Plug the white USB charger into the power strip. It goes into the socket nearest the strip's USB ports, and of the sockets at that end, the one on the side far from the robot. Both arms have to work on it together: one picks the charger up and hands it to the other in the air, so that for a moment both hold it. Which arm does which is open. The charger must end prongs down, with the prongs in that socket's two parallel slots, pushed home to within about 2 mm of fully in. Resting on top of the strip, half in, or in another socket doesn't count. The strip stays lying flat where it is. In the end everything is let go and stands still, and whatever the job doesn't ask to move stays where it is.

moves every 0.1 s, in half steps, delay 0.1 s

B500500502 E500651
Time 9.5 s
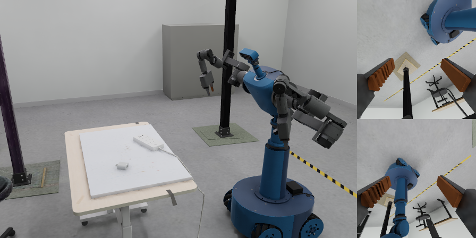C520 R560661843531595504545482588069 L631661609526596511535480591068 E500544

R501500504 E500651
R501500504 E500608
E500538
E500505
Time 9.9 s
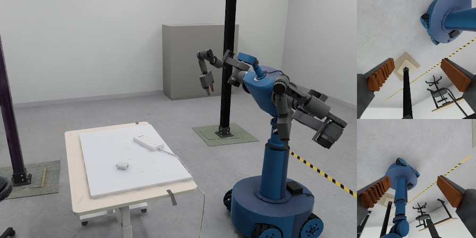C520 R560661843531595504545482588069 L631661609526596511535480591068 E500566

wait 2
B505500502
B510499503
B514499504
B517498504
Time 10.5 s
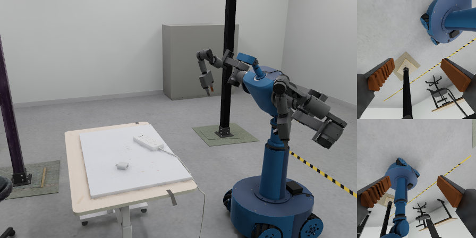C520 R558661842531595504544482588069 L630661609526596511535480592068 E500567

B518498505
B519498505
B519498505
B519498505
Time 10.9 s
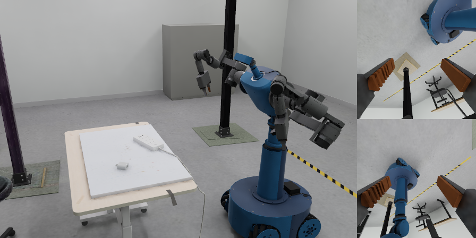C520 R552661840531595504543482588069 L627661607526596512534480592068 E500567

B518497504
B518497504
B518497505
B518498505
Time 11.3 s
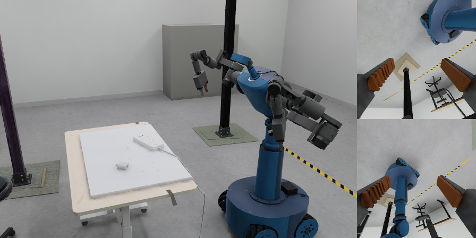C520 R547661838531595504543482589069 L623661606526596512533480592068 E500567

B519498505
B519498505
B519498505
B519498505
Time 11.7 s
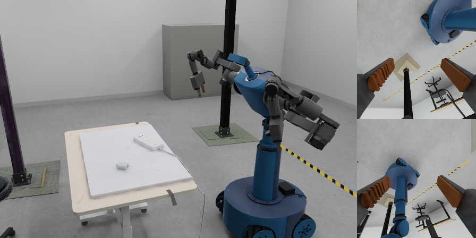C520 R541661836531595505542482589069 L619661604526596512532480592068 E500567

B518498504
B518497504
B518497505
B518497505
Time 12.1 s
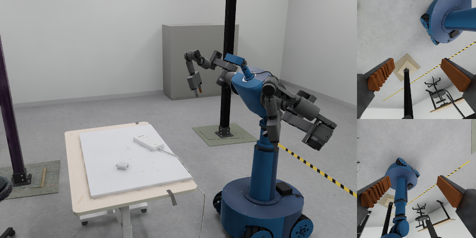C520 R535661834531595505541482589069 L616661603526596512531480593068 E500567

B518498505
B518498505
B519498504
B519498504
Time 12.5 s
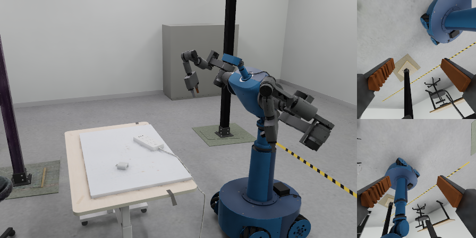C520 R530661831531595505540482590069 L613661601526596512530480593068 E500567

B519497505
B519497505
B518497505
B518498505
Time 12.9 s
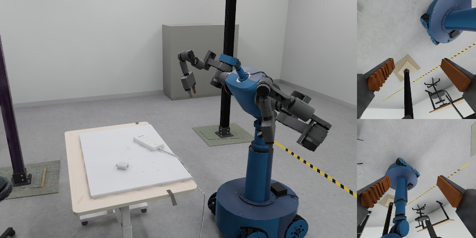C520 R524661829530595506539482590069 L609661600525596513530480593068 E500567

B518498505
B518498505
B519498504
B519497504
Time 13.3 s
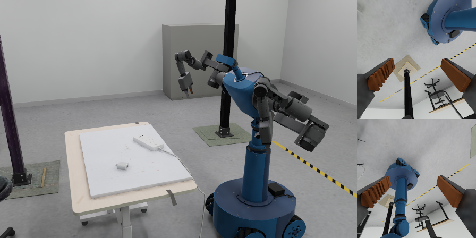C520 R518661826530595506538482591069 L606661598525596513529480594068 E500567

B519497505
B518497505
B518498505
B518498505
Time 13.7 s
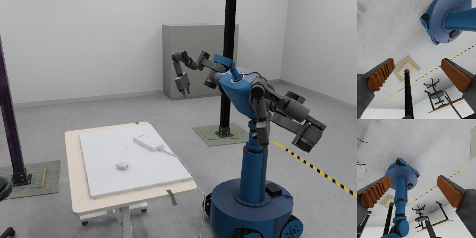C520 R513661824530595506538482591069 L602661597525596513528480594068 E500567

B518498504
B518498504
B518498505
B519498505
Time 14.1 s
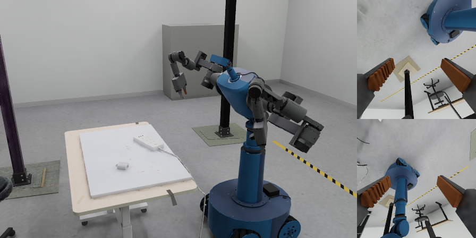C520 R507661822530595506537482591069 L599661595525596513527480594068 E500567

B519498505
B519497505
B519497505
B518497505
